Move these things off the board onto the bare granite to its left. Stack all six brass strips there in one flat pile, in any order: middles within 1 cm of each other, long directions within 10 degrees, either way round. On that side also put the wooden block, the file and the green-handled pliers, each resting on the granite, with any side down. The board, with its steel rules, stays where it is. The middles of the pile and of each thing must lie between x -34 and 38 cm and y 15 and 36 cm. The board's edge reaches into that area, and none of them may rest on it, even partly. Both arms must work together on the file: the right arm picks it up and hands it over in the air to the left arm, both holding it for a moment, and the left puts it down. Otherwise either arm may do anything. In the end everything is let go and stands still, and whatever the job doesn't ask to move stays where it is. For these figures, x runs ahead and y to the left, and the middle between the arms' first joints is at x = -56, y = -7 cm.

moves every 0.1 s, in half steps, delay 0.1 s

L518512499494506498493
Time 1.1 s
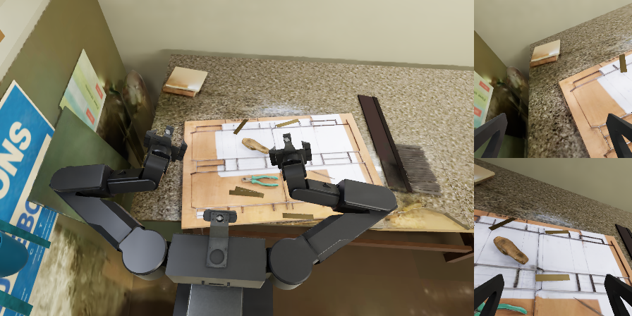C556 R551700401508538592596472503100e616689338 L440696409507533594592534481099e366688357

L536526497488514499493
L556536494484522499486
L566548493480524502491e522504528
L546534494488518501495e518494521
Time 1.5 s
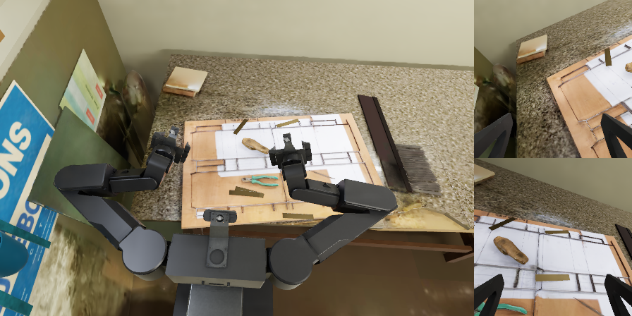C556 R551700401508538592596472503100e616689338 L448702409518543588590529468083e368689360

L548532494488518503495
L554534494484522503495
L554530496486520503500
L550534500484518503500
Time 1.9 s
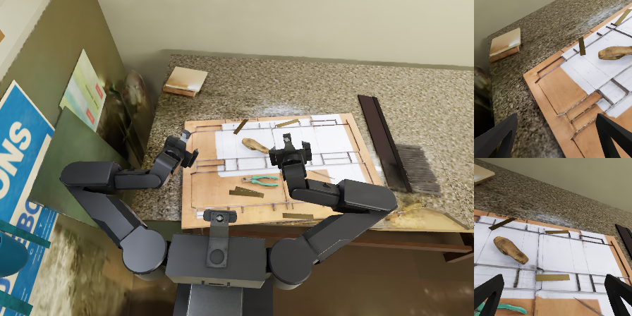C556 R551700401508538592596472503100e616689338 L458707407529551581584527453078e372690364

L554546500480522506500
L548538502484518503500
L548538504484516503500
L556542502482520505500
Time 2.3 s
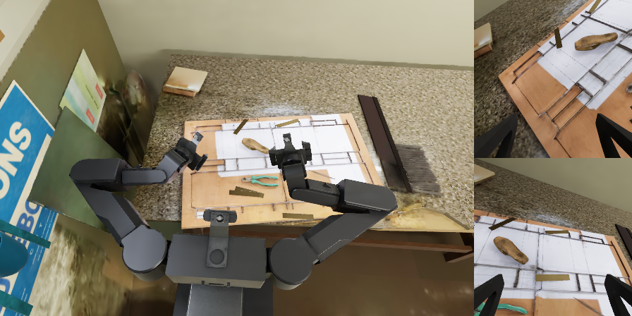C556 R551700401508538592596472503100e616689338 L468714406537561570575524439078e376693368

L550538502484518505500
L548538502485518507500
L552542502483520509500
L548538502487516507500
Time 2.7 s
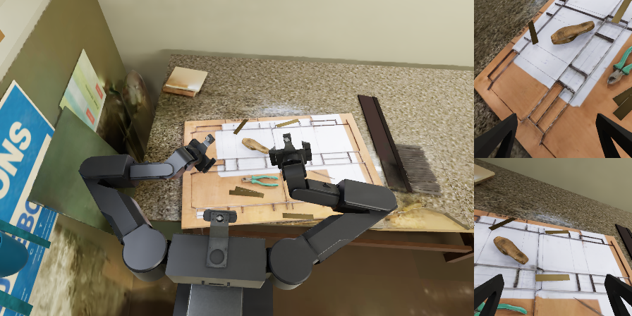C556 R551700401508538592596472503100e616689338 L478721405544570556563521425078e382695373

L548540502487518507500
L552550500483522511500
L546546502485516509500
L548546502485516511500
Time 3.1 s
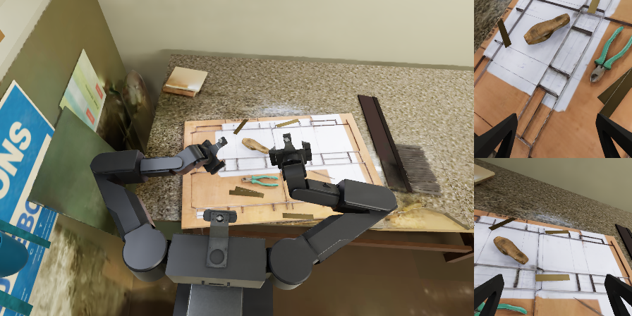C556 R551700401508538592596472503100e616689338 L489727404547576544551517416078e389696378

L550550500483522513500
L546542502487516511500
L546544502487516513500
L550550498485522517500
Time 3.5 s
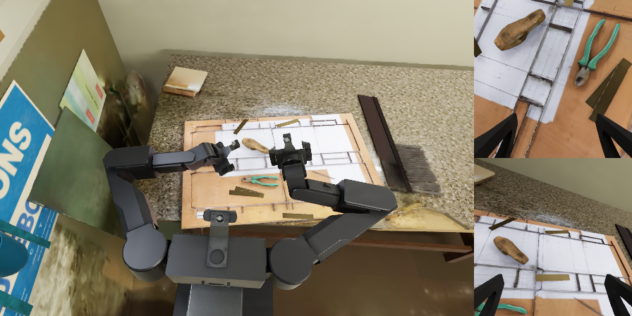C556 R551700401508538592596472503100e616689338 L498734403546583531537513408078e398697383

L546542502489516513500
L546540502491516513500
L550548500489522517500e566488523
L544542503489516513500e562486519
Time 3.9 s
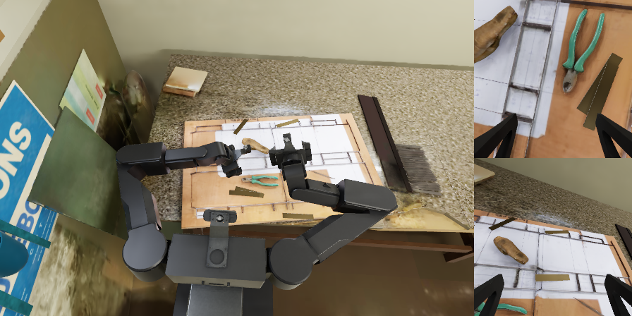C556 R551700401508538592596472503100e616689338 L507742401541590516521508403078e409697388

L546538504493518515500
L549532508495522516500
L543530511495514514500
L544530503495514514500
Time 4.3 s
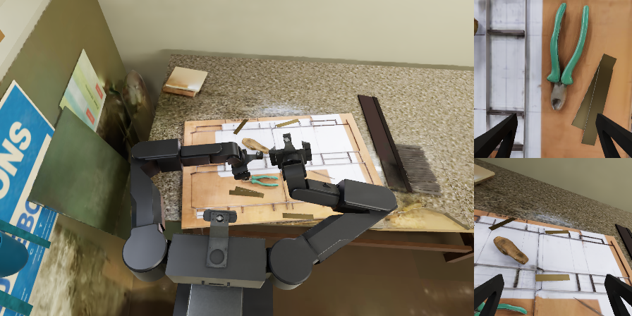C556 R551700401508538592596472503100e616689338 L518749400535593506506504400078e421697391

L535530505495516514500
L535530509497512512500e565480505
L530522504499510510500e554476502
L517516509501508512500
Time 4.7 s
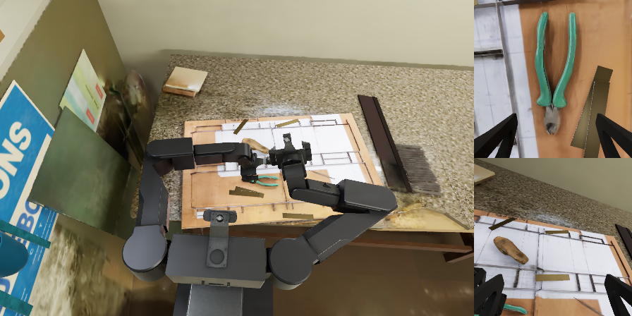C556 R551700401508538592596472503100e616689338 L524755399527596500494501400078e433696392

L517512509501506508500
L515514507500506506500
L512512505500506506500
L512512505500504506500e530482498
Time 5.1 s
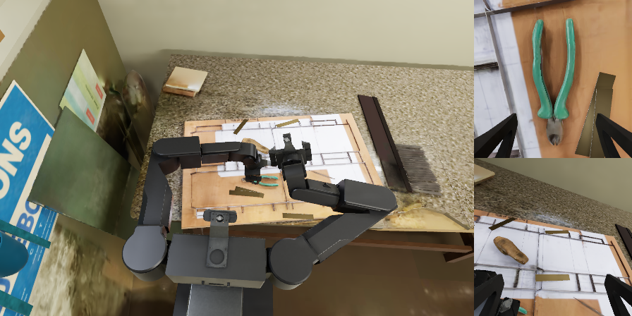C556 R551700401508538592596472503100e616689338 L527756399525597498490501400078e438694392

L512512503498504506500e532480498
L510508505503506508500
L509506507502504504500
L504506506
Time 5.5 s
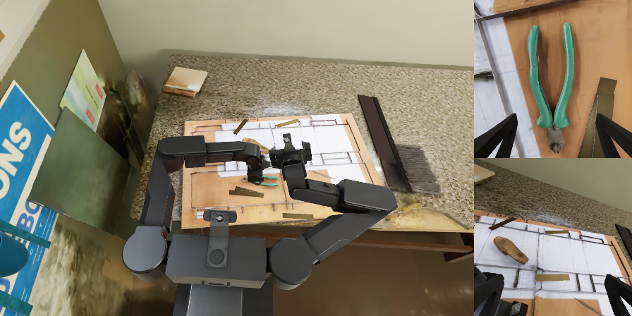C556 R551700401508538592596472503100e616689338 L529758399522598497487499401078e443693392

L500504506
L498502504
L498502504
hold
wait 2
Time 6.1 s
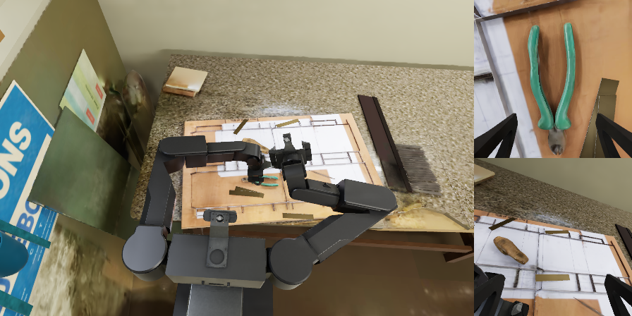C556 R551700401508538592596472503100e616689338 L529758399521598497487499401078e443693392

hold
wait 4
L494520502500496500500
L488540505500490500500
L486552499496492502500
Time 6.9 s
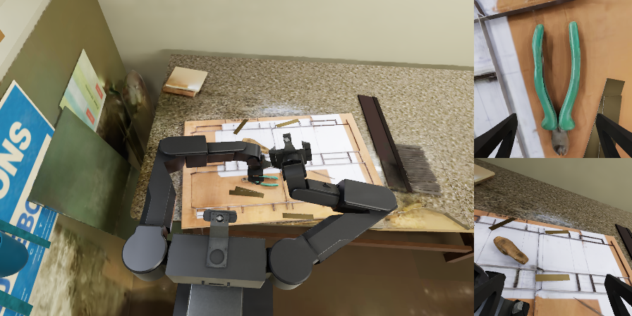C556 R551700401508538592596472503100e616689338 L529760402521598500490503401078e444693392

L489554491
L491542491
L494524496
L494510498498498498460
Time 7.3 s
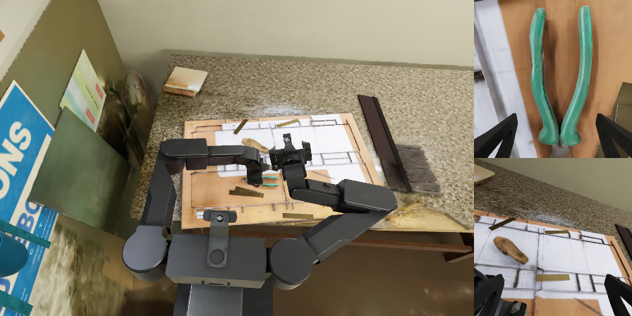C556 R551700401508538592596472503100e616689338 L528765401520598499490501400071e444696392

L494510498498498500460
L494510496498498500460
L496510494498500500460
L496510494498500500462
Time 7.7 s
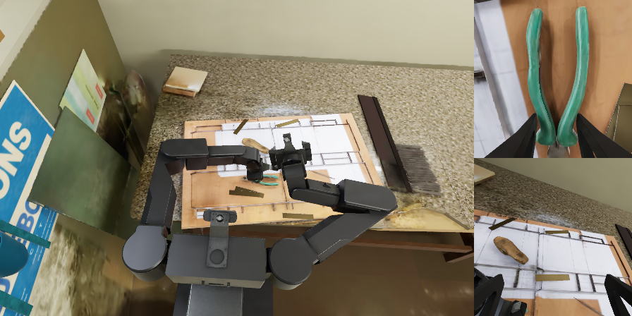C556 R551700401508538592596472503100e616689338 L528765401521598500491502400039e444696392

L496510496498500500462
L494510496498500500462
L494502496
L494492496
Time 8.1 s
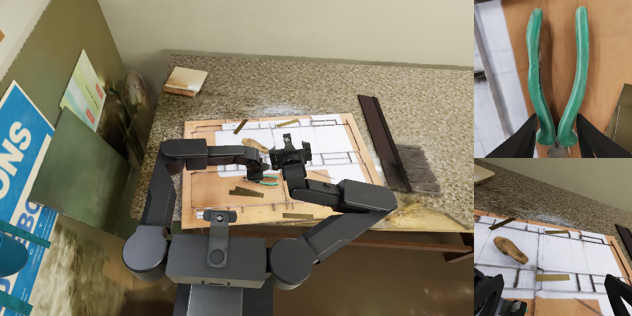C556 R551700401508538592596472503100e616689338 L528765401521598500491502400039e443696392

L496476496
L498462496
L502442500
L506428500
L509432507504500496490
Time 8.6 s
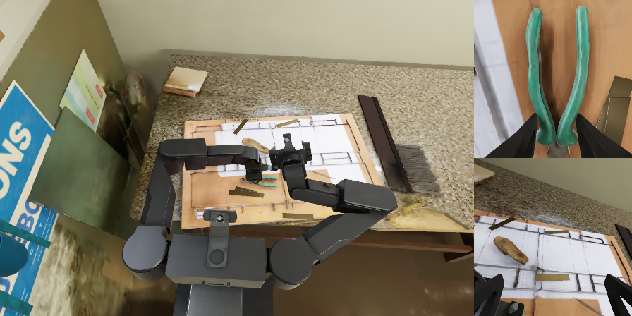C556 R551700401508538592596472503100e616689338 L527761399519598496491498400039e443695392

L507452510506500496490
L504474504
L502478502
L504478502
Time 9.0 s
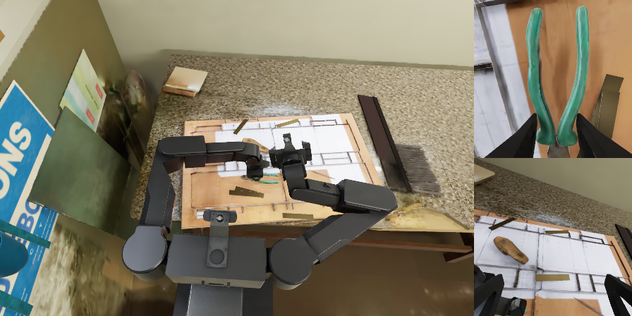C556 R551700401508538592596472503100e616689338 L527759400519598497492499400039e442692392

L504478504
L504478504
L504484504
L502492500
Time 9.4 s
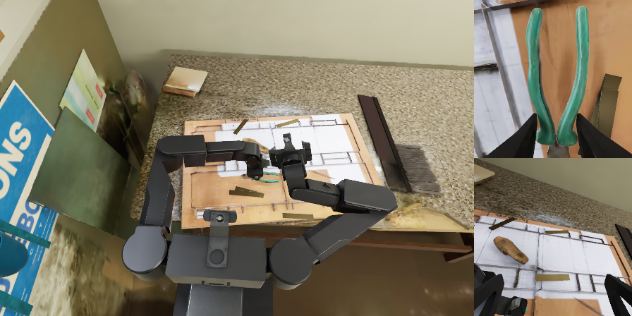C556 R551700401508538592596472503100e616689338 L527756400520598498491500400039e442691392

hold
hold
L478486506
L457474513
L436468523
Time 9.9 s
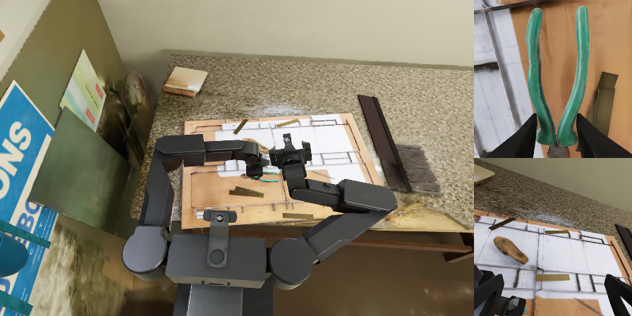C556 R551700401508538592596472503100e616689338 L522754402520598498491500400039e437689392

L432470523
L441478515e449466492
L441484515e451466490
L433490519
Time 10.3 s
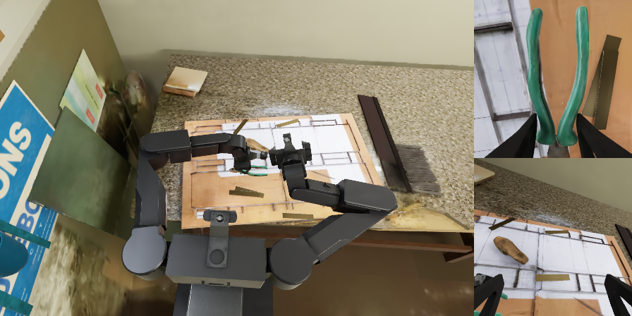C556 R551700401508538592596472503100e616689338 L512749405520598499491500400039e426685390

L423500520
L449504514
L453504514
L447502514
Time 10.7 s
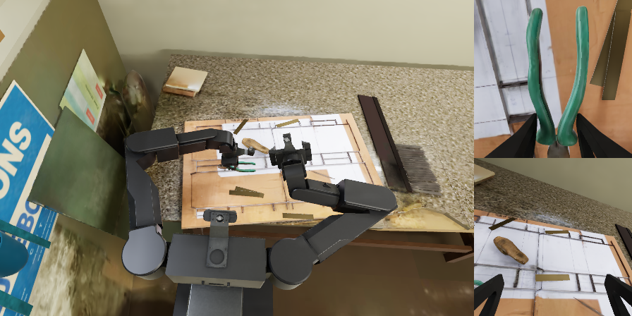C556 R551700401508538592596472503100e616689338 L500748408521598498491500400039e416683388

L425504522e446486482
L444504524e463486487
L447504520
L445504516
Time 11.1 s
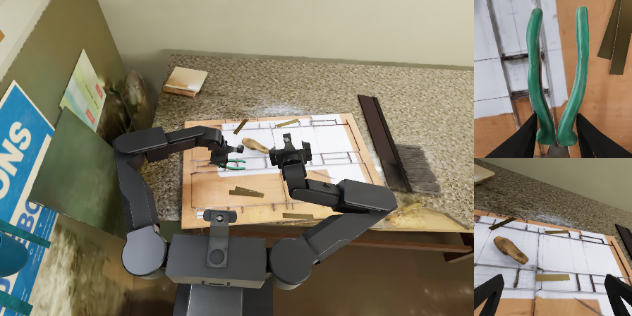C556 R551700401508538592596472503100e616689338 L488748411521598497490499401039e407681385

L424506526
L442504525500494500490
L450504522
L444504524
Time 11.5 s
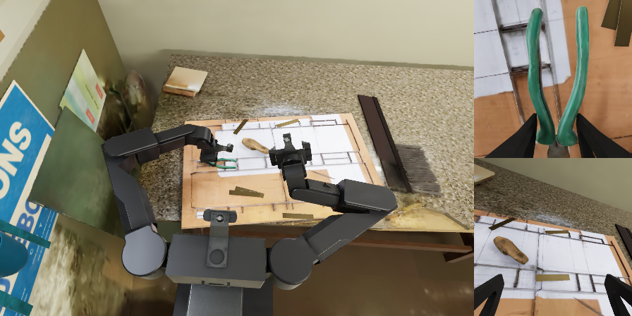C556 R551700401508538592596472503100e616689338 L479748412521598497489499401039e400682382

L422504534502494502490
L437504535502490502490
L444504528502492502490
L442504527
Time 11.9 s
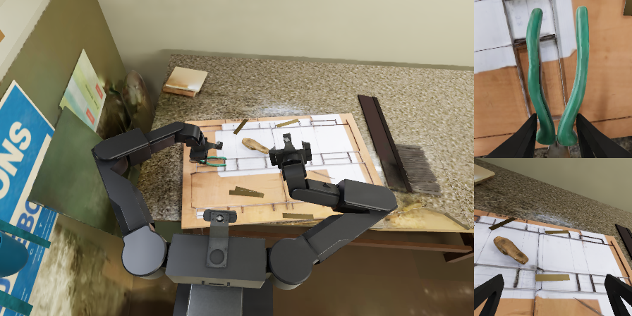C556 R551700401508538592596472503100e616689338 L467748416521598497489499401039e393682379

L422502532
L436504533500492502490
L442504531500492502490
L438504527
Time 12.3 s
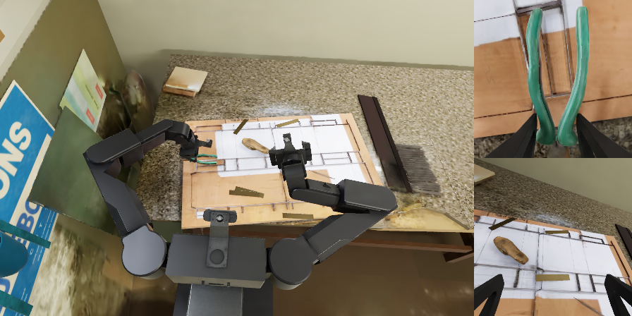C556 R551700401508538592596472503100e616689338 L456748419521598497489499401039e388682376

L422504532
L436504531502490502490
L440504531502492502490
L438504525
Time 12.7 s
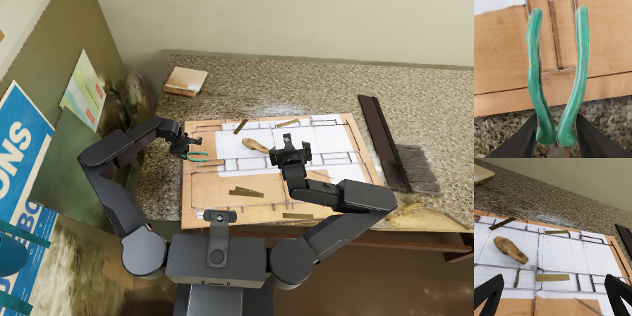C556 R551700401508538592596472503100e616689338 L445748422521598497488500401039e384683373

L422504532500494502490
L438506529500490502490
L442514527500490500490
L440522523
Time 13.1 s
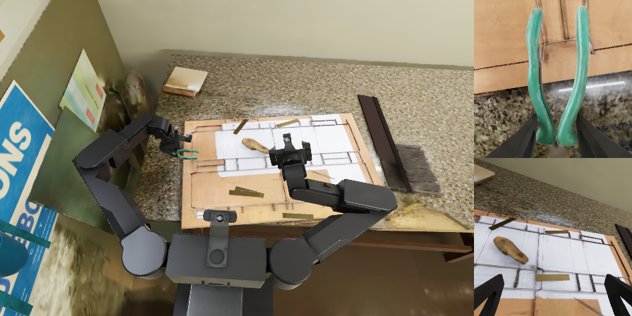C556 R551700401508538592596472503100e616689338 L436747426521598498489501401039e382683372

L422526528498494500490
L437528521498492502490
L447540520498490502490
L451550516
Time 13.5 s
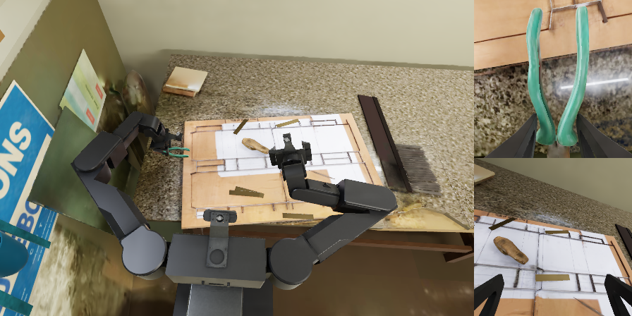C556 R551700401508538592596472503100e616689338 L425750430521598500489502401039e380687371

L443562516496494500490
L461546511496492498490
L473538510498492498490
L477542508
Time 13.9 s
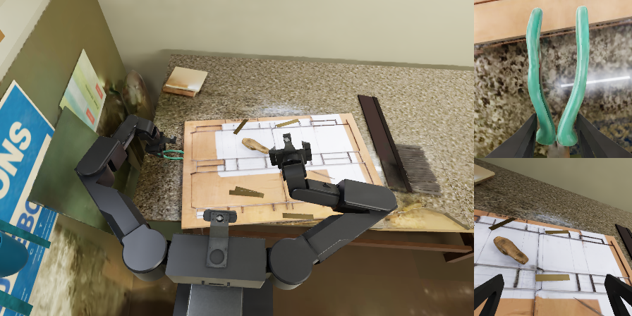C556 R551700401508538592596472503100e616689338 L418758432520598499490501400039e379693371

L477544508
L482548501494496500490e509520507
L488538501e509508507
L492532501
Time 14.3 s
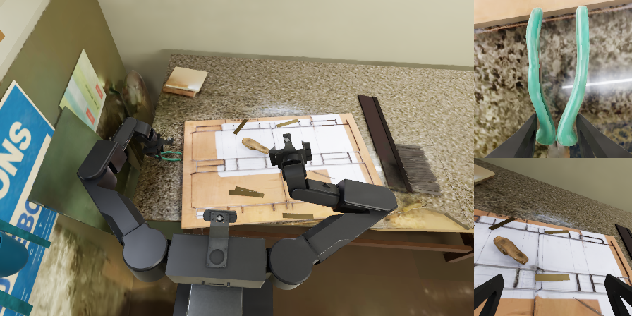C556 R551700401508538592596472503100e616689338 L413765432521598499492501400038e378697371

L502524504
L506528502
L504530500
L502534498e511504509
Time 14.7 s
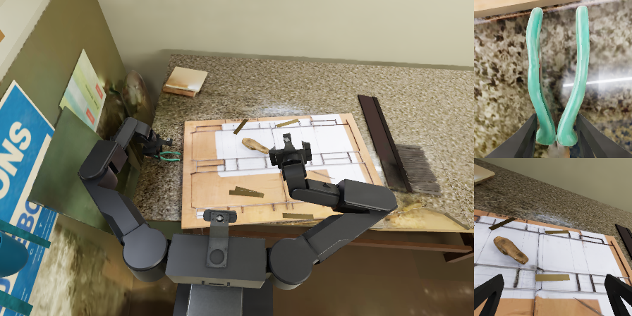C556 R551700401508538592596472503100e616689338 L413766433522598500493502400038e379698371

L502532500e513498509
L498526496496502504490
L502512502
L502512502
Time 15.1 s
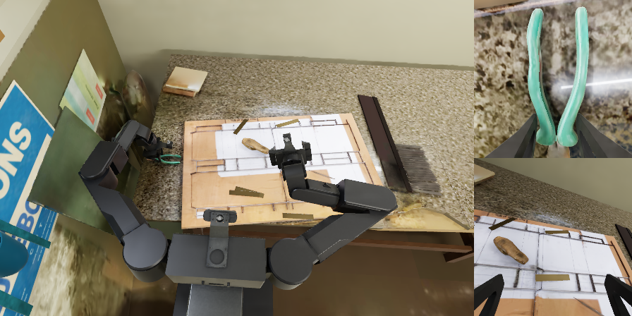C556 R551700401508538592596472503100e616689338 L413769433522597499492501400038e379698372

L502512500
L502512500
L504512500
L504512500
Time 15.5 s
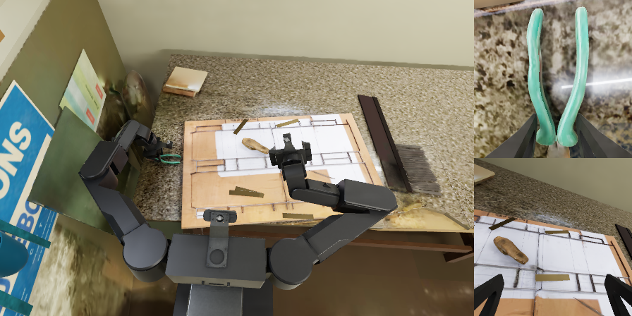C556 R551700401508538592596472503100e616689338 L413769433522598499492501400038e380698372

L504508500
L500508498
L498506500
L498504500
hold
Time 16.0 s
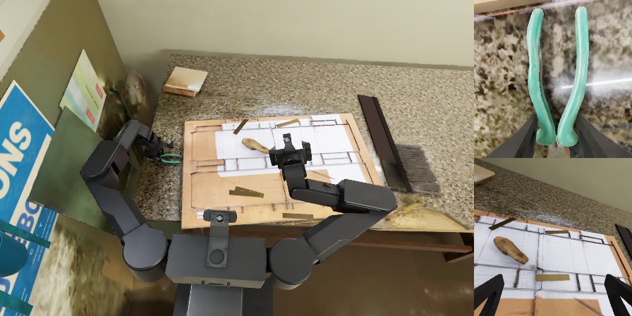C556 R551700401508538592596472503100e616689338 L413769434522598499492501400038e380698372

hold
hold
L500500500500500502522
L500502500500500502522
L500502498500500500520
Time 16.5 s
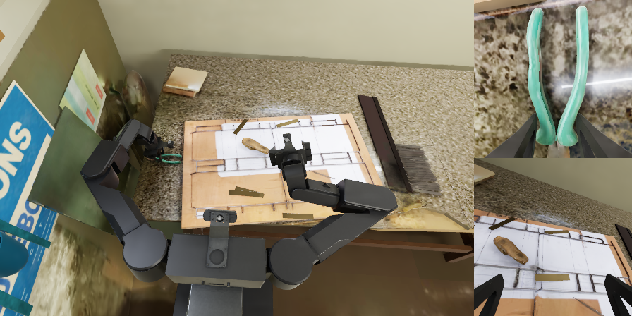C556 R551700401508538592596472503100e616689338 L413770434520598499492501400054e380698372

L502498498500500498505
hold
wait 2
L502472498
L502446500
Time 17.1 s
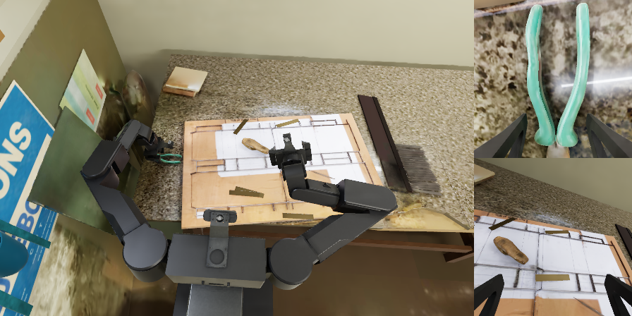C556 R551700401508538592596472503100e616689338 L414768433522597497492499400058e381695373

L504426506502500502511
L521408508504498496511
L535434507502500498524
L553460506500500496519e531448514
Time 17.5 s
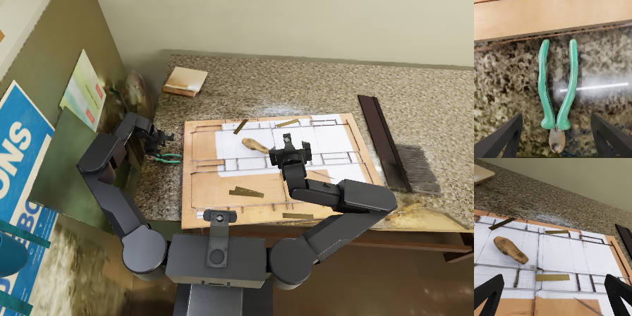C556 R551700401508538592596472503100e616689338 L419754435527596499496500400080e383687373

L548482502500502498511e529466514
L560486503500506498511
L573488504499502492510
L579492508500502494506
